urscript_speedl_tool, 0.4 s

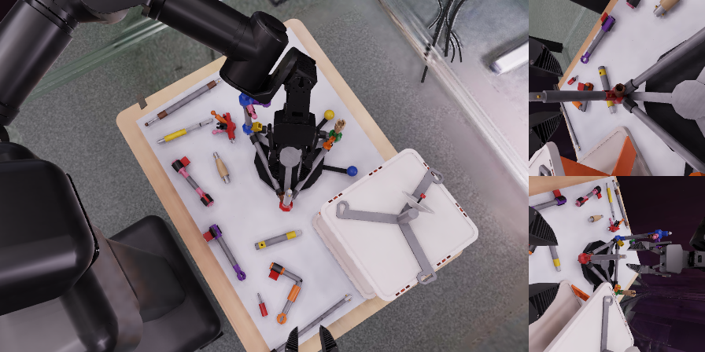R 80 830 -79, -3 46 89, 100 0 4, 39. L 52 903 234, -6 80 -60, 100 1 -8, 39. Camera 1102, 0 97 25, 100 0 0

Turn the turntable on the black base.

speedl(in_tool([0.000, 0.000, 0.000, 0.00, 0.00, 0.00]), a=5) # right
rq_move(147) # right
speedl(in_tool([0.005, 0.003, 0.026, -0.01, -0.09, 0.04]), a=5) # left
rq_move(149) # left
